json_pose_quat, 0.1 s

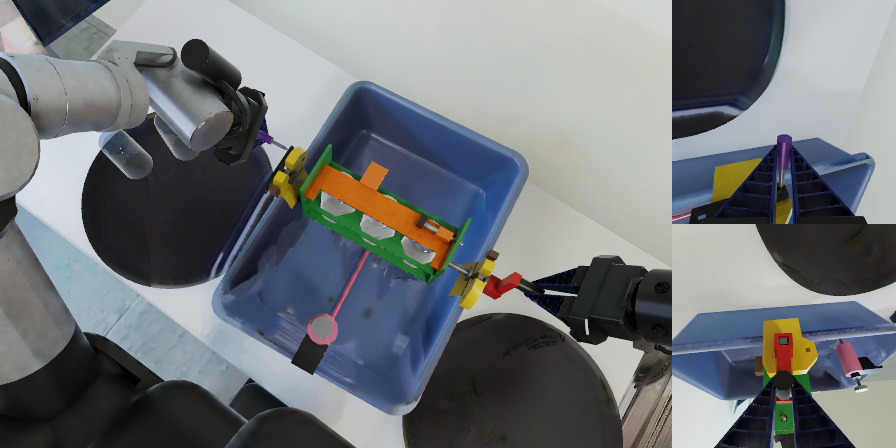R 436 -160 231, -9 50 -86, -100 -7 7, 16. L 428 345 165, 34 4 -94, 93 17 34, 14. Camera 190 22 935, 23 16 -96, 57 -82 0
{"right": {"position": [0.436, -0.160, 0.231], "rotation": [0.153, -0.700, 0.664, 0.213], "gripper": 0.016}, "left": {"position": [0.428, 0.345, 0.165], "rotation": [0.119, 0.633, 0.754, 0.126], "gripper": 0.014}}

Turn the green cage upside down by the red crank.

{"right": {"gripper": 0.000}, "left": {"position": [0.428, 0.341, 0.165], "rotation": [0.120, 0.633, 0.755, 0.126], "gripper": 0.000}}
